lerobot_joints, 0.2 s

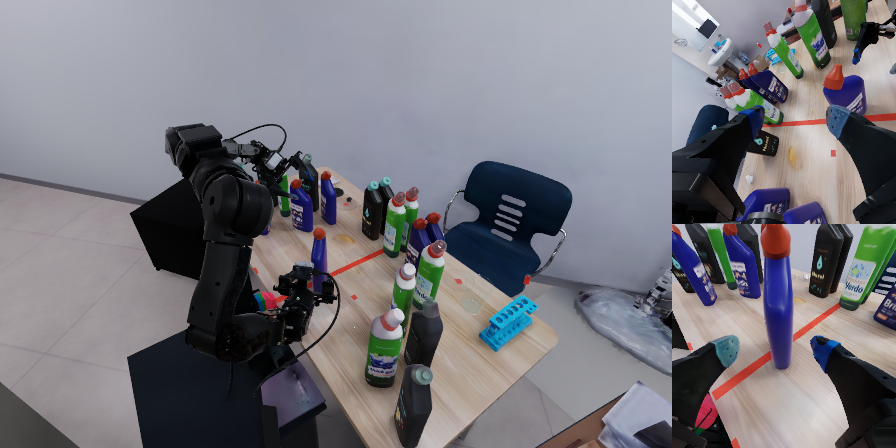R joints -33 29 -15 90 -2 21 34, 181 -69 127, 68 71 -18, 72 -69 0, 73. L joints 3 -74 17 109 -11 -33 -26, 262 105 284, 37 -87 -33, -82 -13 -56, 62. Camera -120 -639 784, 44 66 -60, 83 -55 0
{"right_j1.pos": -32.7, "right_j2.pos": 29.0, "right_j3.pos": -15.2, "right_j4.pos": 89.5, "right_j5.pos": -1.6, "right_j6.pos": 21.5, "right_j7.pos": 34.5, "right_grip.pos": 77, "left_j1.pos": 2.6, "left_j2.pos": -73.9, "left_j3.pos": 16.7, "left_j4.pos": 108.9, "left_j5.pos": -10.6, "left_j6.pos": -33.4, "left_j7.pos": -26.1, "left_grip.pos": 66}

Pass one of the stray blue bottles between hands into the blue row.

{"right_j1.pos": -27.9, "right_j2.pos": 27.0, "right_j3.pos": -17.2, "right_j4.pos": 87.7, "right_j5.pos": -2.2, "right_j6.pos": 22.7, "right_j7.pos": 31.9, "right_grip.pos": 77, "left_j1.pos": 2.6, "left_j2.pos": -73.9, "left_j3.pos": 16.7, "left_j4.pos": 108.9, "left_j5.pos": -10.6, "left_j6.pos": -33.4, "left_j7.pos": -26.1, "left_grip.pos": 66}
